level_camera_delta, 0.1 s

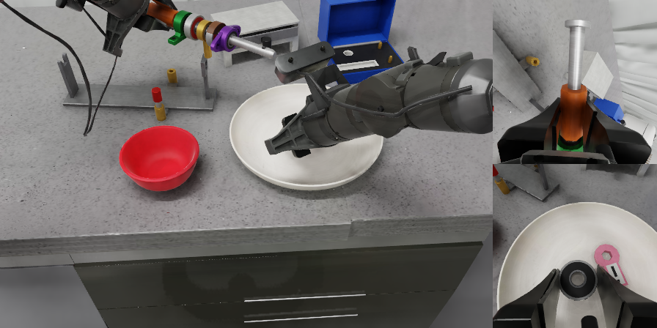R 64 431 479, -33 72 61, 86 -2 50, 41. L -130 333 628, 41 71 58, 41 -71 58, 24. Camera 480, -2 72 69, 100 2 0

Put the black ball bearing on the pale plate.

R494502506499502503459 L498502501500500500476
